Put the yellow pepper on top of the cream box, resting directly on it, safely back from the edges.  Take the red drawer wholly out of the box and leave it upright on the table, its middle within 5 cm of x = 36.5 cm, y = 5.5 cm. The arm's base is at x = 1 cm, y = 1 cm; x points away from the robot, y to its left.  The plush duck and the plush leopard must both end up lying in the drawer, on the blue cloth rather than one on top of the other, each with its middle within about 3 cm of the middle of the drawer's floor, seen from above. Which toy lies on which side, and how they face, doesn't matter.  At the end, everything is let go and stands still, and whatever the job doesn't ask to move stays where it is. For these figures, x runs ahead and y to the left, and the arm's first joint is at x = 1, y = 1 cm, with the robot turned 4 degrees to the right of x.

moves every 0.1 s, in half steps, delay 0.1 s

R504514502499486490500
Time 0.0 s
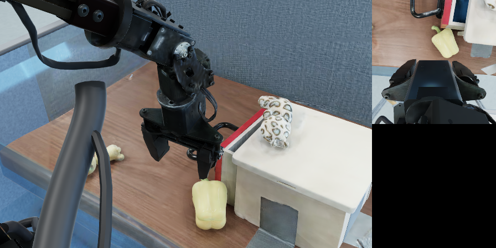C535 R499587354507598518414497551056

R504530496494472481500
R504536496491468477500
R501538494489468477500
R502532496492470479500
R500528496492476483500
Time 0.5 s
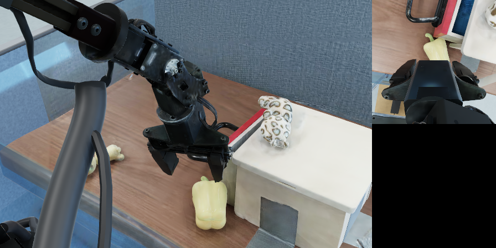C535 R503591355523595520407515534056

R497524494491480487500
R493518495493488495500
R495516494495490494500
R500516496493486491500
R497520494491486489500
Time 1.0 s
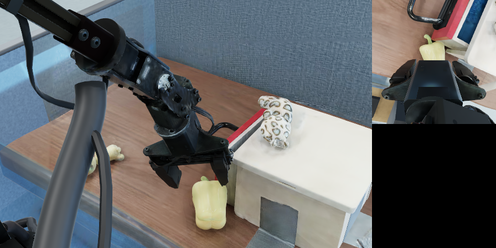C535 R504595356531593521406526521056

R498522496493486489500
R493516495493490495500
R491510493496496500500
R493506493
R493506493
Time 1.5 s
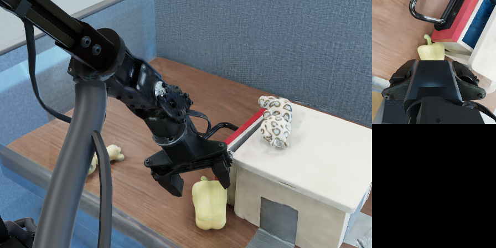C535 R505597356536591520407534513056

R493504493
R493504493
R498502496
hold
hold
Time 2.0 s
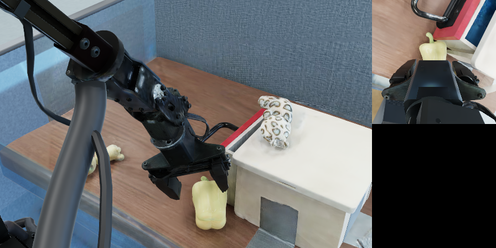C535 R504598355536591520407534513056

R504508496511498507500
R509518491521496512500
R510522485520504516500
R510518485515508510500
R511520489519506512500
R514524496517502510500
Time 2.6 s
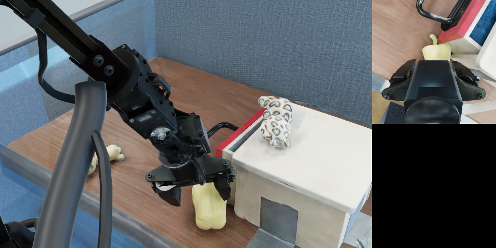C535 R505601355527589536404526509056

R520526502513504509500
R513528507505504506500
R507528511
R505518510500502500460
R505506506500500500460
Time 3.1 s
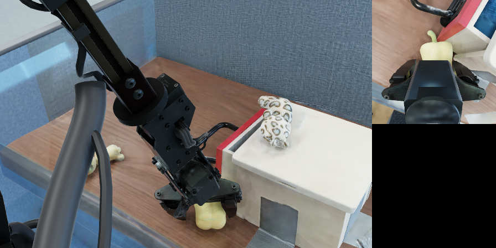C535 R506608355523589540403520511049

R505498506502500498460
R505498506502502500460
R504500504500502500460
R504500502500502500460
R497482492
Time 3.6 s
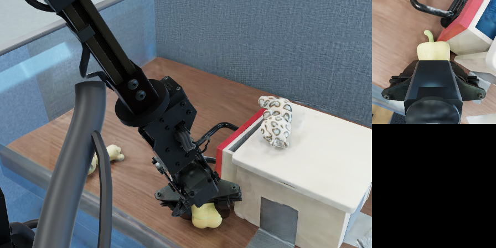C535 R506608356523588541403520512040

R490466481502502502490
R492458479
R492456479
R495474487
R497488492
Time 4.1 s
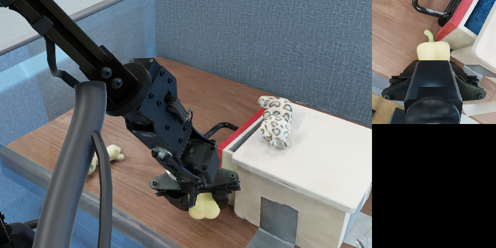C535 R505601353523588541403520512040

R496500496
R496500496
R498500496
R498500496
R496500496
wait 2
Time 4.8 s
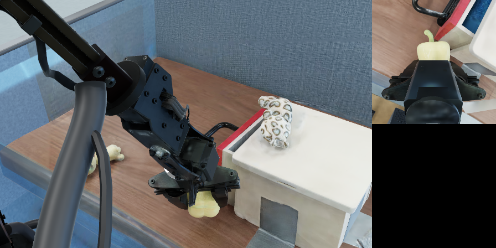C535 R505600352524588541403520513040

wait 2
R494468485498504500490
R487436471498508500490
R501400468501512492490
R511384469503514492490
R534380476505518489490
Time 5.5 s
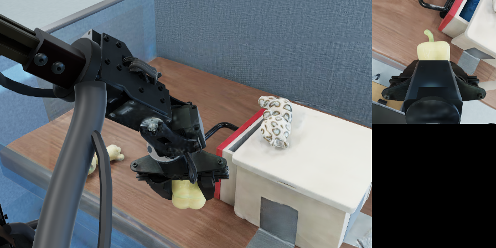C535 R501588346521590538403516517040

R550386480503520490490
R562420493501518494490
R571450508502514496490
R570466514498512500490
R571484520498510502490
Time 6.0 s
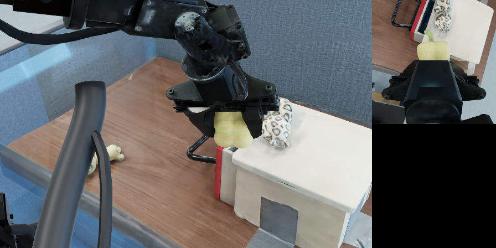C535 R514566344531588536407520531040

R572492528500506498490
R570498533500506498490
R549500525
R549512525500502498490
R560518532500506498490
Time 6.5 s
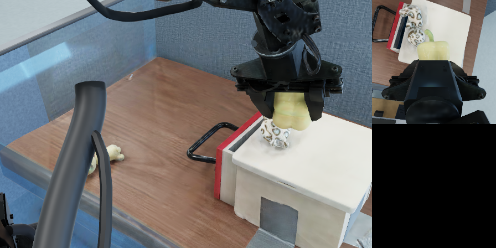C535 R528564349533588533410519538040

R568524537500506498490
R547542529502504500490
R524552517502504502490
R509548511500506504490
R505540510
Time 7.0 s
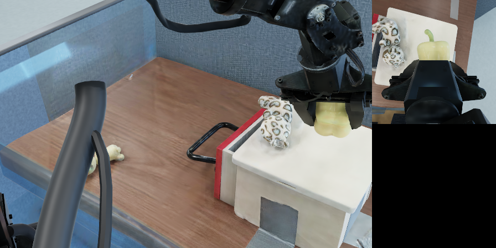C535 R540571353537588531413521544040

R503536512500502502490
R501530508
R499526508
R499522506
R499520506
